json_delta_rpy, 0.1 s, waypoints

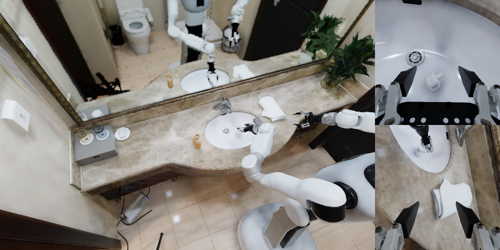R 493 -188 178, 63 31 -71, 77 -19 61, 65. L 667 58 -39, 68 7 -73, 13 -99 3, 75. Camera 23 748 1217, 53 -19 -83, -33 -94 1

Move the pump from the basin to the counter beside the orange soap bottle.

{"right": {"position": {"x": 0.0, "y": -0.1, "z": -0.2}, "rotation": {"roll": -0.1, "pitch": -0.1, "yaw": 0.0}}, "left": {"position": {"x": -2.7, "y": -2.8, "z": -11.9}, "rotation": {"roll": 0.2, "pitch": 0.3, "yaw": -0.2}, "grip": 0.74}}
